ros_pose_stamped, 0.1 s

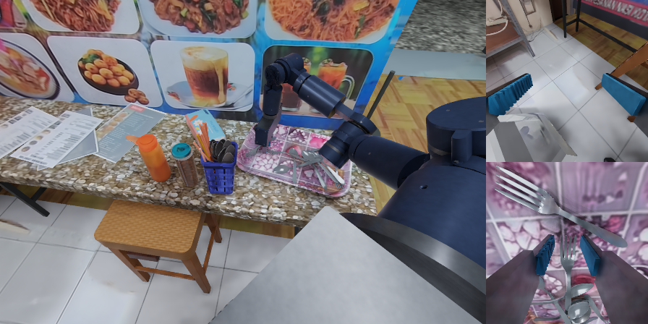R 541 -543 27, 1 0 -100, 41 -91 1, 34. L 580 421 -158, 75 1 -66, -1 -100 -3, 91. Base. Head -42 50. Camera 133 -55 682, 48 -43 -76, -67 -74 -1
right_pose: {position: {x: 0.5411, y: -0.5428, z: 0.0266}, orientation: {x: 0.977, y: 0.211, z: 0.007, w: 0.002}}
right_gripper: {position: 0.0342}
left_pose: {position: {x: 0.5795, y: 0.4207, z: -0.1580}, orientation: {x: -0.912, y: 0.012, z: -0.411, w: 0.009}}
left_gripper: {position: 0.0914}
base: {forward: 0.0000, left: 0.0000, turn_left: 0.000}
head: {pan: -0.733, tilt: 0.871}

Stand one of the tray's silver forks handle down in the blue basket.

right_pose: {position: {x: 0.5414, y: -0.5430, z: 0.0242}, orientation: {x: 0.977, y: 0.211, z: 0.007, w: 0.002}}
right_gripper: {position: 0.0333}
left_pose: {position: {x: 0.5792, y: 0.4207, z: -0.1580}, orientation: {x: -0.912, y: 0.012, z: -0.411, w: 0.009}}
base: {forward: 0.0000, left: 0.0000, turn_left: -0.001}
head: {pan: -0.731, tilt: 0.871}
